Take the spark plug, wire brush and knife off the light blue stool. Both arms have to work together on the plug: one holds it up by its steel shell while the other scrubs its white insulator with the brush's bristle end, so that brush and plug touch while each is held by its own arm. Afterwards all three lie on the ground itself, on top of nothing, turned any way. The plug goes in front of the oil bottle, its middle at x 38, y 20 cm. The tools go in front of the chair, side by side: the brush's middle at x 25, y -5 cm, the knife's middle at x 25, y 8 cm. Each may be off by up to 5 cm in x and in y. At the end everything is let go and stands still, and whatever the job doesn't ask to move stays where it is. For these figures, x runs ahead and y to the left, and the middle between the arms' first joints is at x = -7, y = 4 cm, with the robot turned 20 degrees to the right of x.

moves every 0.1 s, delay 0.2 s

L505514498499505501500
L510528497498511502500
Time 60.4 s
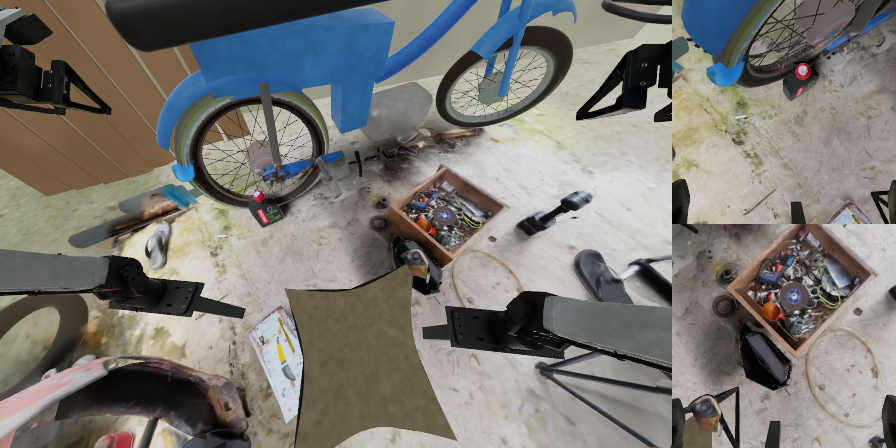C561 R602549322506588548599499488098 L381549343506588547600499490098

L511528495499512502500
L514526493501515502493
L516527493502517502493
L518531492501518502500
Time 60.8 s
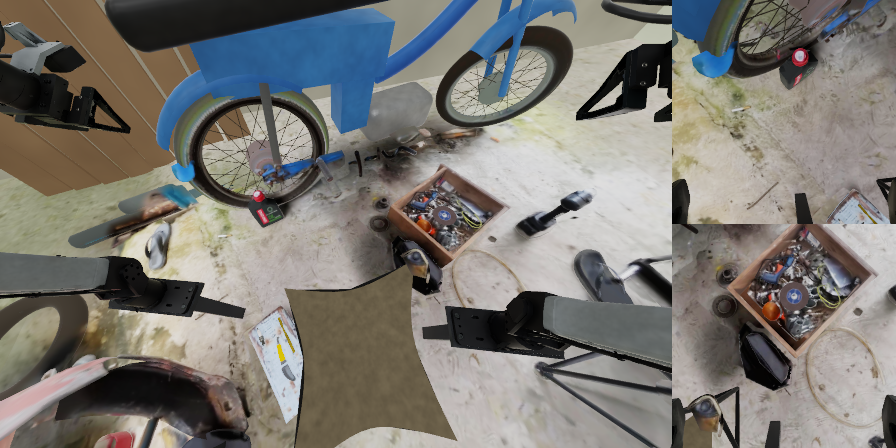C561 R602549322506588548599499488098 L383560342507590542598500482095

L519534493500519502500
L519534493500520502500
L519533493500520502500
L519533493500520501492
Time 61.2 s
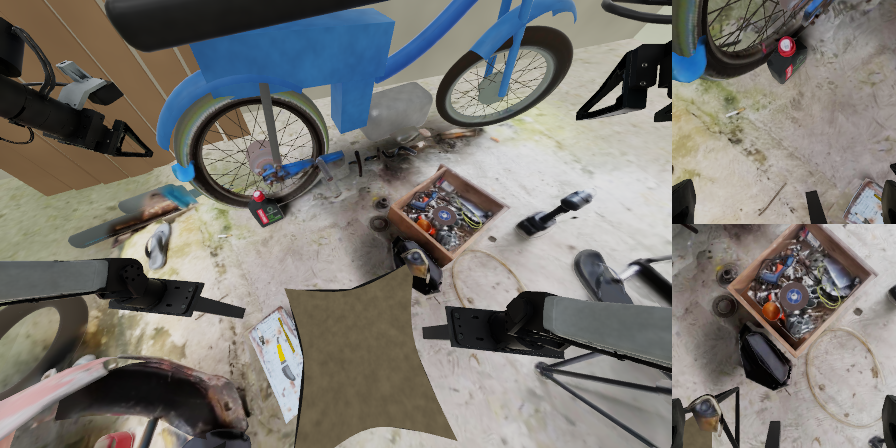C561 R602549322506588548599499488098 L387574340512592538594502466092

L519534493500520501492
L519534493500519501500
L520534493500519501500
L519533493501519501500
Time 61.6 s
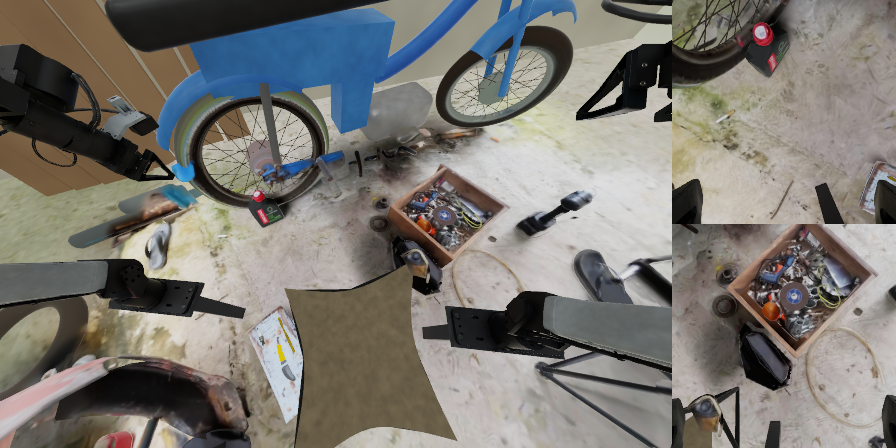C561 R602549322506588548599499488098 L392588338516593533586503449085

L518534493500519501500
L518535493499520501492
L519537493498520501493
L519539493498520501500
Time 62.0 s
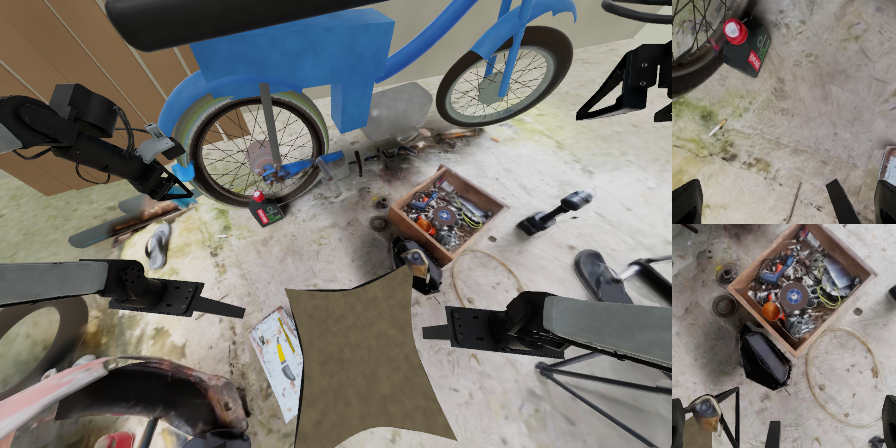C561 R602549322506588548599499488098 L396600336519594529575505435081

L519539492498519501500
L518539492497519501500
L518539492497519502500
L518539492497519501492
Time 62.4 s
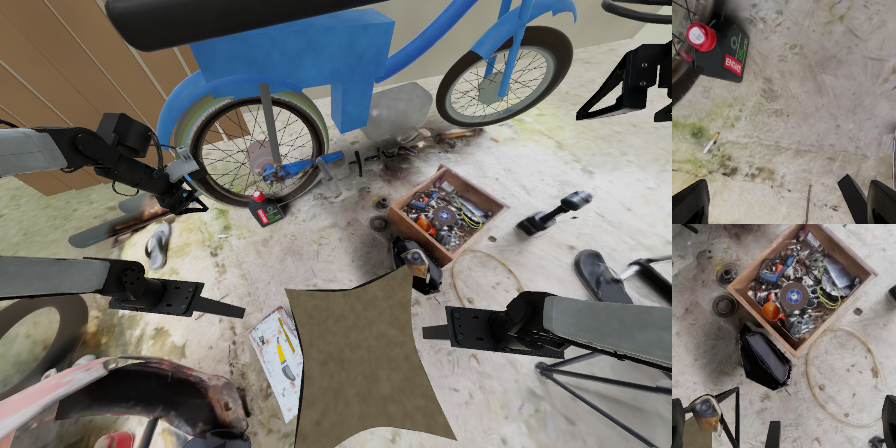C561 R602549322506588548599499488098 L401614334522595523562505422079

L518539491497519501492
L517539490497519501500
L516539489497519501500
L516539488497519501500
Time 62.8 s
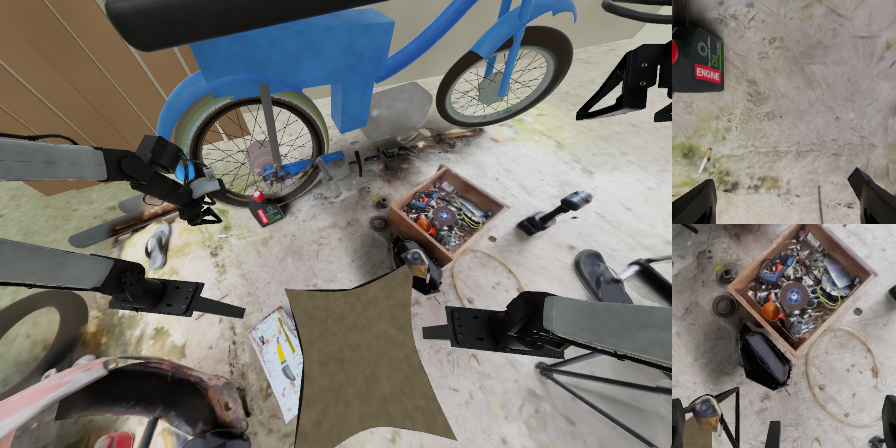C561 R602549322506588548599499488098 L406627333522596516546504412071

L515538487497519501500
L515538485497519501492
L514539484497519501492
L513538484497519501500
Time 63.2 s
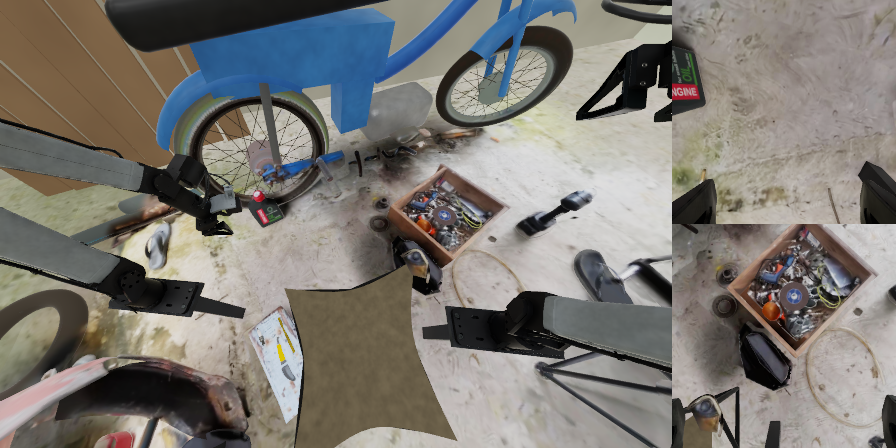C561 R602549322506588548599499488098 L410641330522597510529503404068

L511538482497519501495
L511537481498519501495
L510536480498519501500
L509536477497519501500
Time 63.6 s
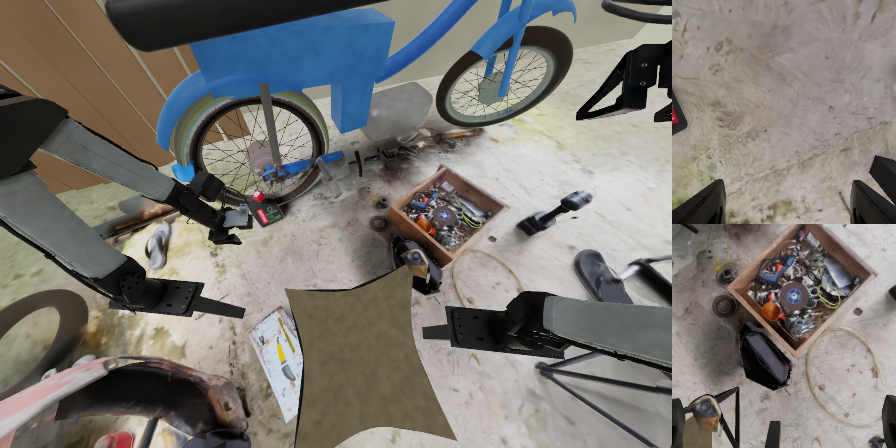C561 R602549322506588548599499488098 L413654325521598504511502401060

L507536476497519501500
L506535476498518501500
L505534474498518501492
L504534471498519501492
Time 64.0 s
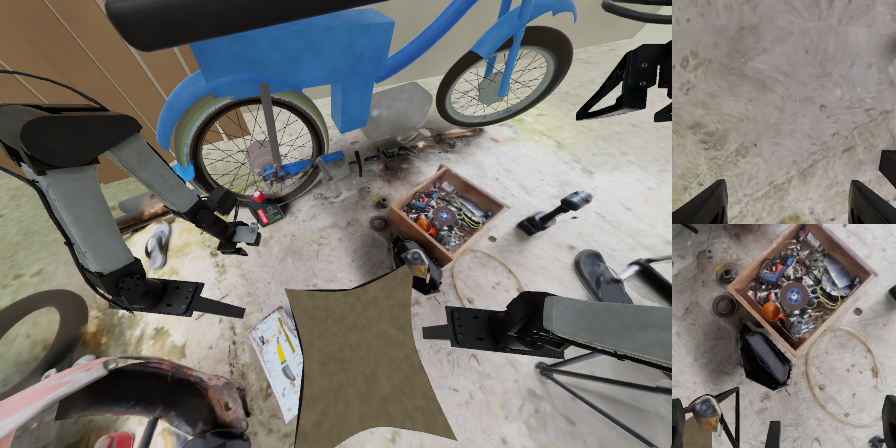C561 R602549322506588548599499488098 L415667319520598499493500400060

L502534470498519501500
L500533469499518501500
L499532467499518501500
L497531464498518501500
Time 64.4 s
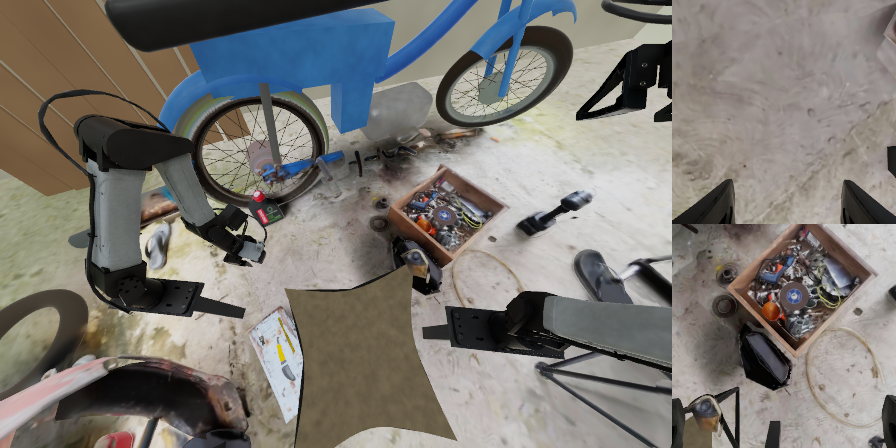C561 R602549322506588548599499488098 L417678311519598496475501403053

L496521472498513501500
L497520472498513501492
L501521471500514500492
L500527463499516501500
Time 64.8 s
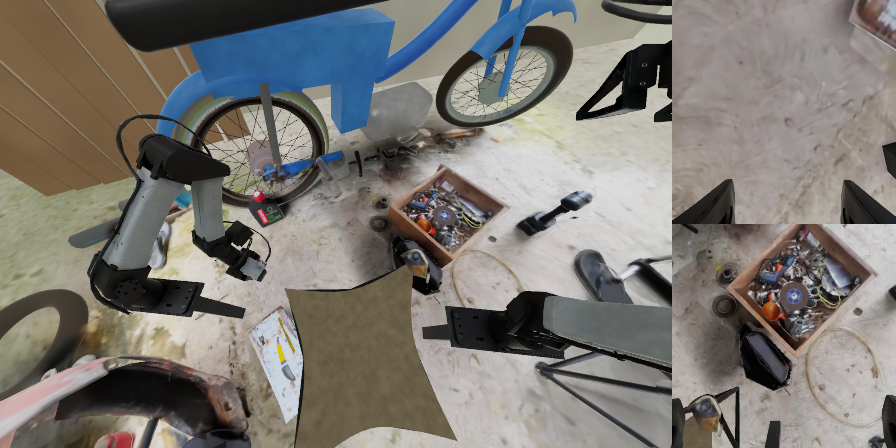C561 R602549322506588548599499488098 L416687303518598493460500408049

L498519472498511501500
L501517474499510501500
L509518475501512499500
L510521466500514500500
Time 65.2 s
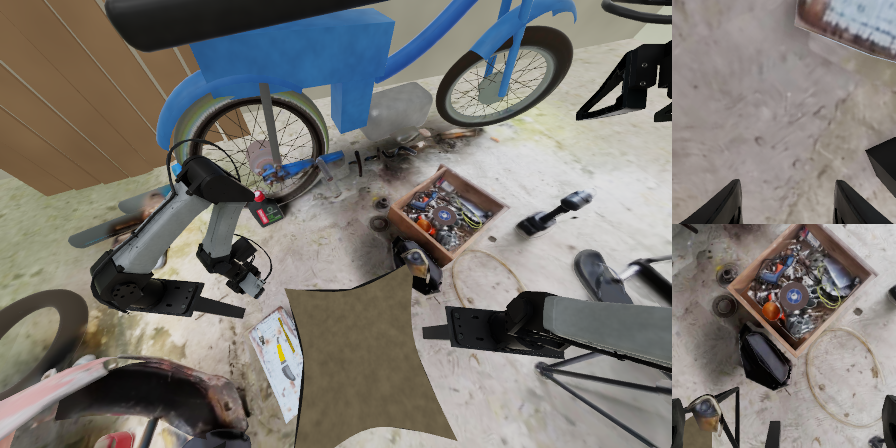C561 R602549322506588548599499488098 L415693292515598489446499416046

L506516475499507501500
L509513476500505500500
L515512474501506499500
L516514465500508500500
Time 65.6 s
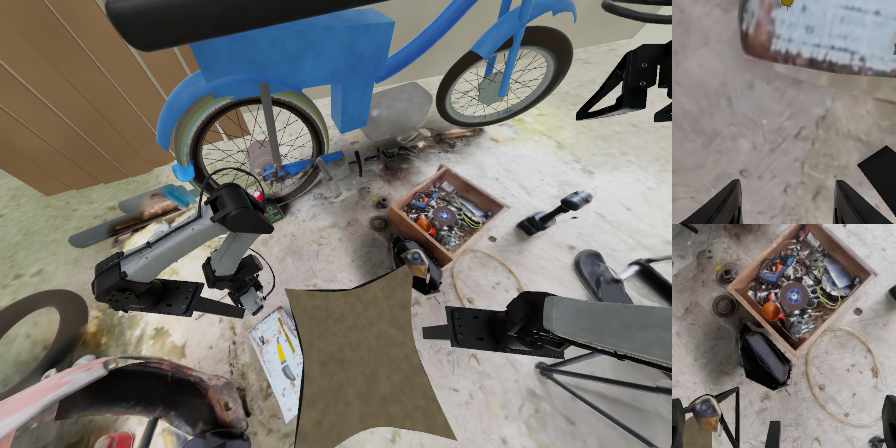C561 R602549322506588548599499488098 L417698282512598487433499426046

L512510475500503501500
L515508476500501500500
L518507472500502499500
L520507464500505500500
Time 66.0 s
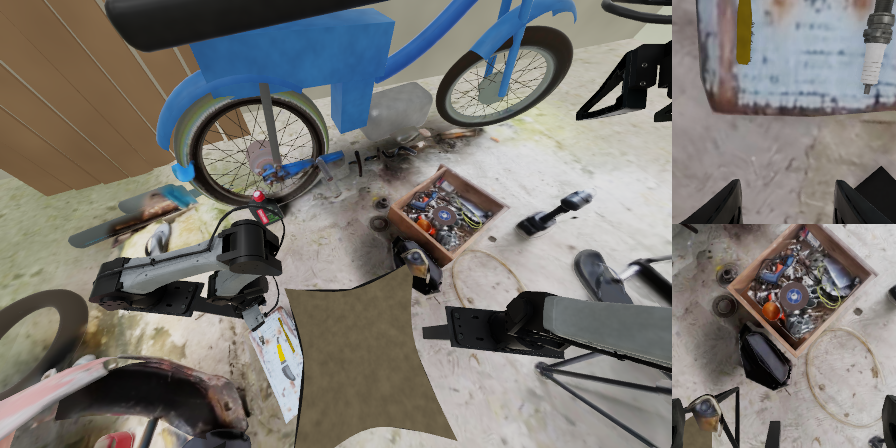C561 R602549322506588548599499488098 L420701272510599486423499436046

L516505474
L520503474500501499500
L527501470500503497500
L534500462500506496500
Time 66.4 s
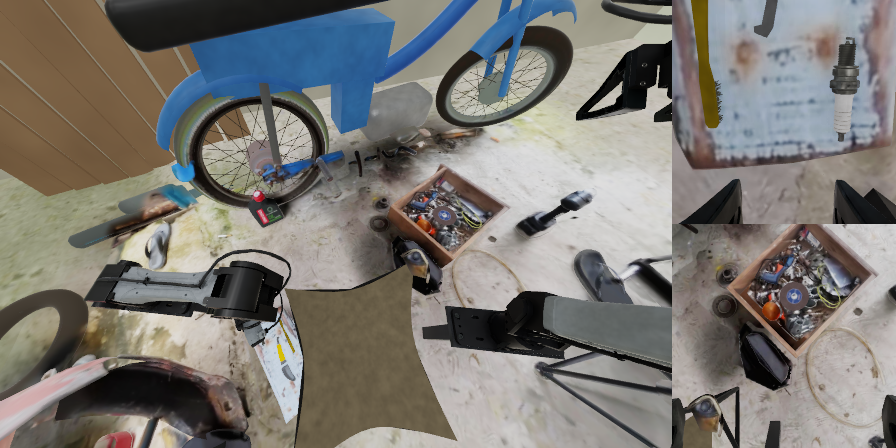C561 R602549322506588548599499488098 L422704262505599486417496444046

L533499470499503495500
L532500473499501495500
L527502475499501496500
L527502474499502496500
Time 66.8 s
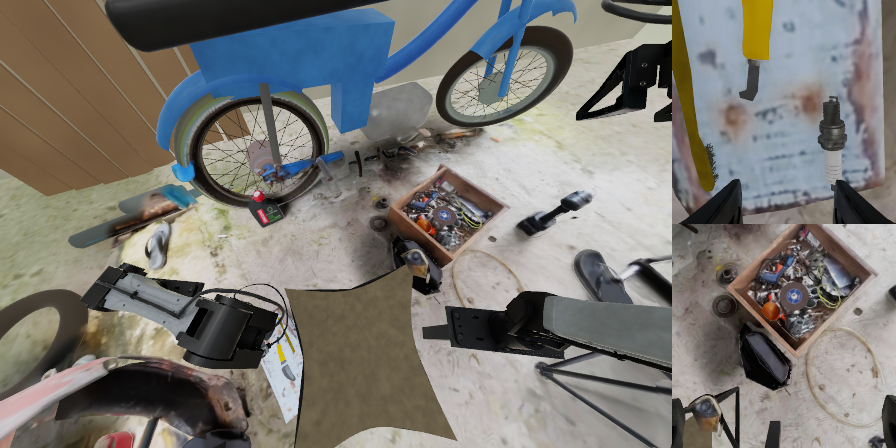C561 R602549322506588548599499488098 L427705253504599486412497452046

L527501475498501496500
L526499478498500496500
L523498482498499496500
L522498485498499496500
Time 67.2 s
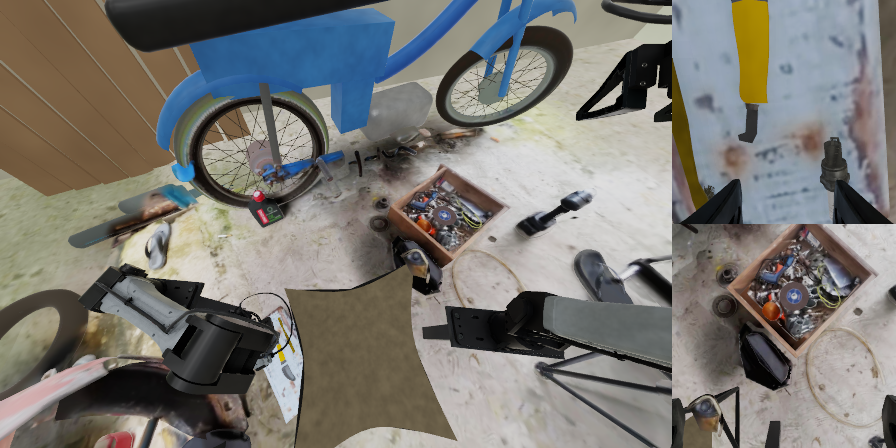C561 R602549322506588548599499488098 L430707248503599486410496456046

L521499486499499496500
L520500486499499496500
L519501486499499496500
L517502487499498497500
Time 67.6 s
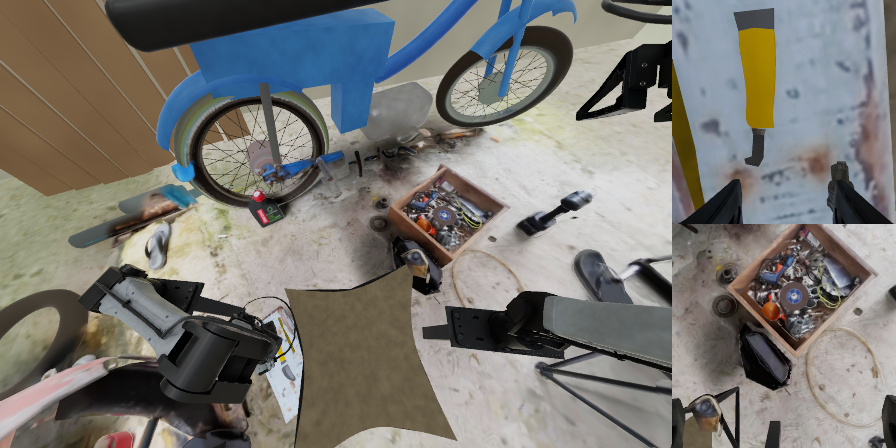C561 R602549322506588548599499488098 L432708245504599486410497456046

L515502489499498497500
L511501492499498498500
L508500495
L506500496
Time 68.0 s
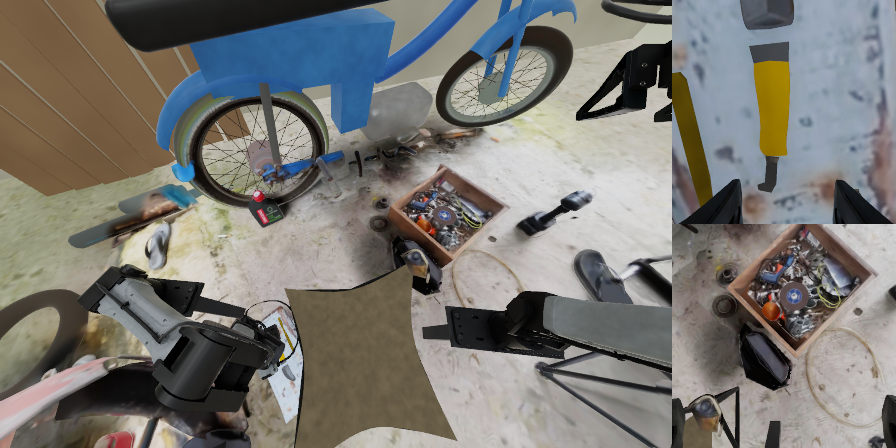C561 R602549322506588548599499488098 L435709243506599486410499456046

L506500496
L507500496
L505500497
L504500497
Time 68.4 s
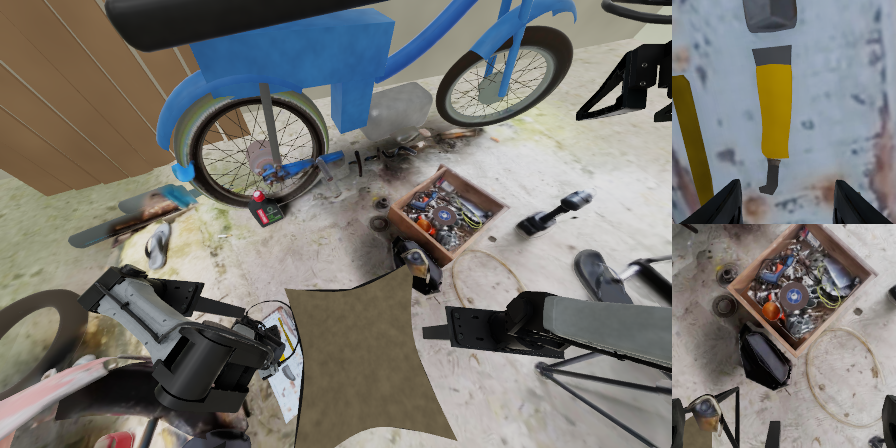C561 R602549322506588548599499488098 L435709243505599486411498455046

L502500498
hold
hold
hold
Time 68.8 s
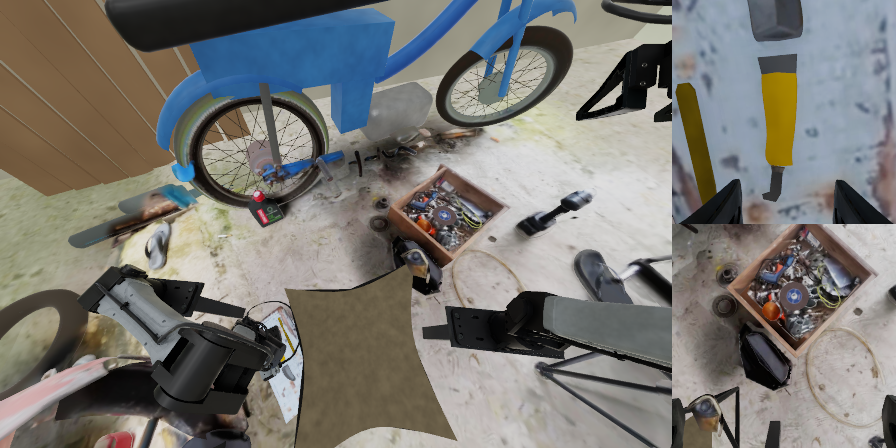C561 R602549322506588548599499488098 L436709242506599485411499455046

L503503496
L505506492
L507510489
L504513490500501500500
L499514494
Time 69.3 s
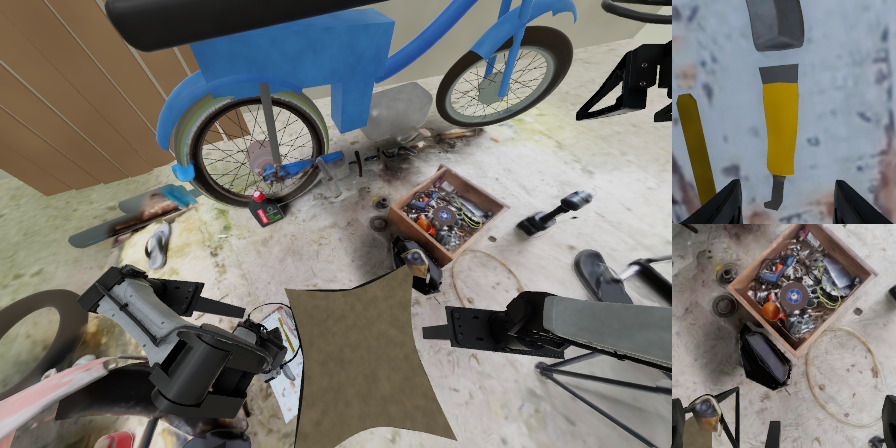C561 R602549322506588548599499488098 L439710239507599485410500455046

L493512500
L493512502
L494512503
L493513503
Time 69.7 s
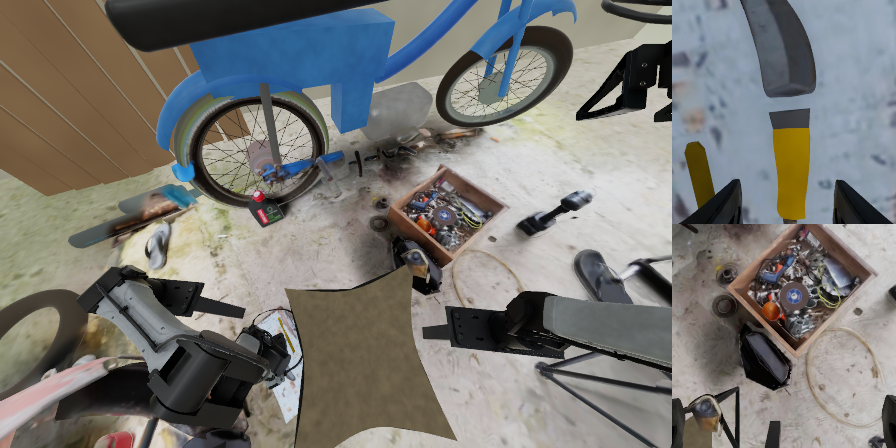C561 R602549322506588548599499488098 L441713236508598484410500456046

L492513503
L492514504
L493512504
L492509505
